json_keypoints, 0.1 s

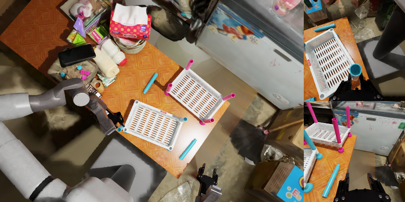R 364 -282 131, 84 19 -50, 22 -97 0, 47. L 272 166 157, -11 -67 -73, -96 26 -10, 19. Camera 346 38 1150, 11 8 -99, 60 -80 0
{"right": {"points": [262.4, -305.6, 190.8, 356.3, -249.6, 130.9, 371.2, -314.7, 130.8]}, "left": {"points": [285.2, 246.5, 245.4, 253.5, 171.0, 155.6, 290.7, 160.9, 159.3]}}

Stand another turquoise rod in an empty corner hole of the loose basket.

{"right": {"points": [262.5, -305.5, 190.9, 356.3, -249.5, 130.9, 371.2, -314.8, 130.8]}, "left": {"points": [284.8, 247.1, 242.5, 255.1, 164.8, 158.9, 286.2, 158.3, 160.3]}}
